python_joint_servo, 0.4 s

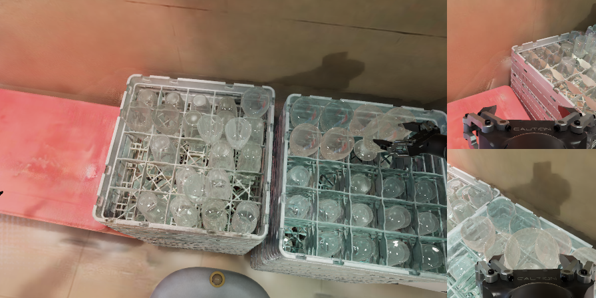R joints -90 -21 43 86 81 -21 -40, 557 -403 932, 51 41 -76, 62 -78 0, 87. L joints 117 -38 -107 -93 -37 27 77, 297 553 944, 68 -43 -59, -50 -86 5, 101. Camera 168 -29 1667, 36 5 -93, 13 -99 0
right.servo_j([-1.563, -0.364, 0.757, 1.493, 1.405, -0.371, -0.698])
right.gripper.move(0.087)
left.servo_j([2.045, -0.670, -1.864, -1.630, -0.648, 0.471, 1.350])
left.gripper.move(0.101)

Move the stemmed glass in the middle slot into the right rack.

right.servo_j([-1.579, -0.346, 0.755, 1.504, 1.392, -0.351, -0.676])
right.gripper.move(0.074)
